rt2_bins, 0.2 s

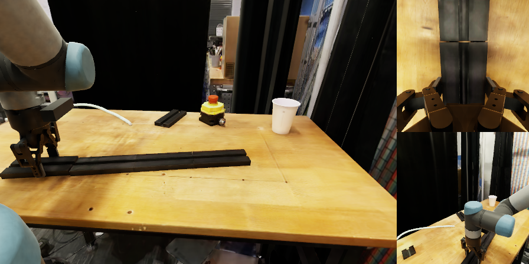R 299 251 21, 0 0 -100, -95 -32 0, 60. Camera -49 -211 325, 88 19 -44, 21 -98 1

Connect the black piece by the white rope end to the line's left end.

0 128 128 127 128 128 128 194
